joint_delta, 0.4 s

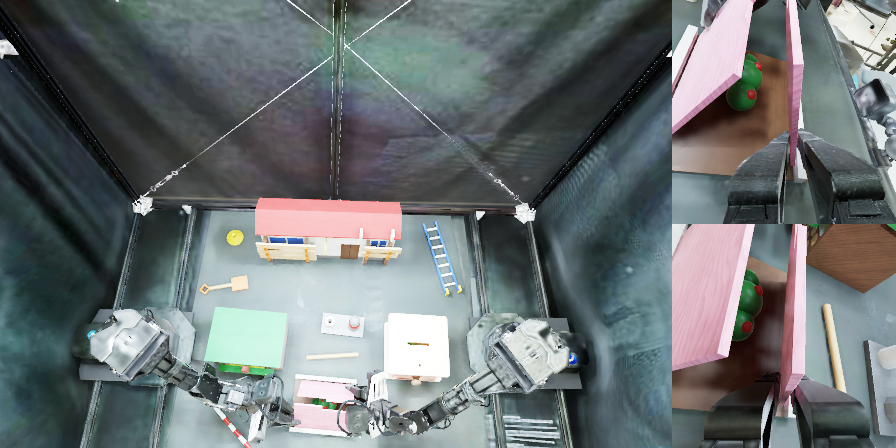R joints 33 16 35 -81 43 88, -105 -49 42, 36 68 -64, 87 0 49, 3. L joints -33 16 56 -23 -51 -17, -175 80 44, -23 -89 -38, -92 7 39, 4. Camera -216 4 1238, 43 -1 -90, 2 -100 2

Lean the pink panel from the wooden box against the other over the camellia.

R500500500499500500497 L504505501503499498496
